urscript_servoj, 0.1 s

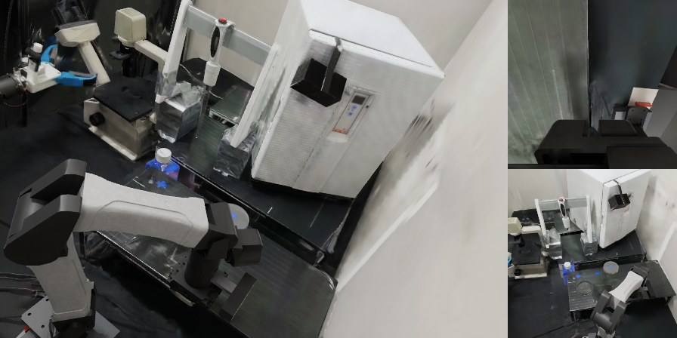R joints -45 82 65 -73 1 44, 163 -120 2, -2 0 -100, -100 -3 2, 0. Camera -181 -294 699, 73 22 -64, 49 -82 28
servoj([-0.7776, 1.4278, 1.1261, -1.2794, 0.0095, 0.7615])
rq_move(255)

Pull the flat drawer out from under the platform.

servoj([-0.7782, 1.4249, 1.1005, -1.2518, 0.0109, 0.7416])
